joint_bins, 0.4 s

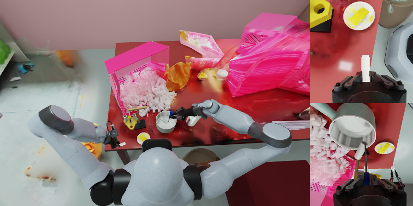R joints 62 26 -111 106 -111 0 36, 456 -121 240, 18 77 -61, -98 16 -8, 15. L joints 108 54 -26 -120 -72 2 7, 339 244 62, 11 -27 -96, -97 -23 -5, 16. Camera -115 19 1256, 56 -4 -83, -6 -100 0

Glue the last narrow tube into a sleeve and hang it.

132 107 120 166 118 138 99 0 119 107 152 130 177 83 127 0
